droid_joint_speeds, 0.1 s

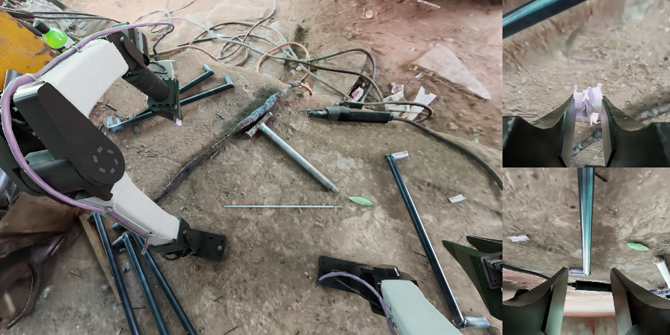R joints -73 71 53 -73 -12 87, 117 -380 118, 19 8 -98, -34 94 1, 46. L joints 20 114 93 -56 3 11, 374 362 78, 22 3 -97, 14 -99 0, 25. Camera 94 6 551, 28 16 -95, 17 -98 -11

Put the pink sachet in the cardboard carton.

[0.00, 0.00, 0.00, 0.00, 0.00, 0.00, 0.48, 0.39, -0.17, 0.09, -0.16, 0.04, -0.11, 1.00]
